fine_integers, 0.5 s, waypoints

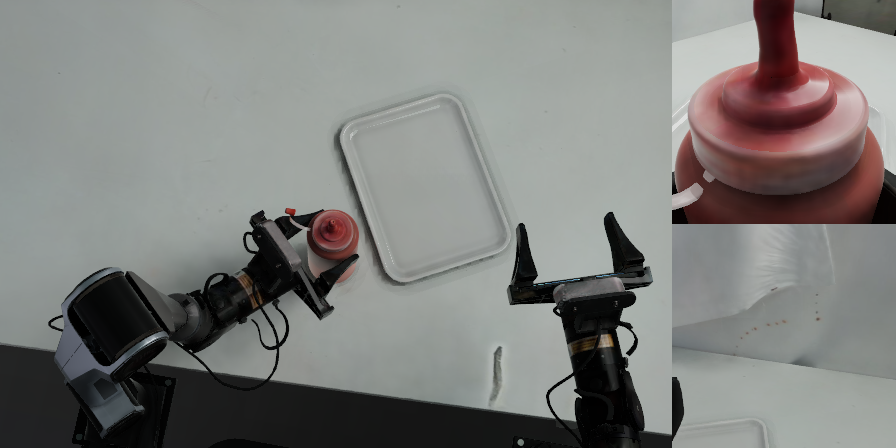R 275 -227 293, 95 30 -8, 30 -95 0, 99. L 259 52 124, 68 -68 -28, -70 -71 1, 69. Camera -76 -7 1434, 26 4 -96, 17 -99 0
27479,-22707,29285,-21478,-3315,-19726,9940,25913,5232,12442,20405,-8288,15210,6922

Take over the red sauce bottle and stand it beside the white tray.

27472,-23267,29459,-21716,-3142,-19858,9964,25611,5119,12223,20385,-8528,15227,5524
